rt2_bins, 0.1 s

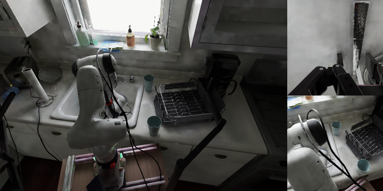R 463 -31 11, 16 -1 -99, 2 100 -1, 40. Camera -383 -137 1094, 69 -12 -72, -17 -98 0

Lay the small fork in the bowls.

0 128 128 128 128 128 128 255
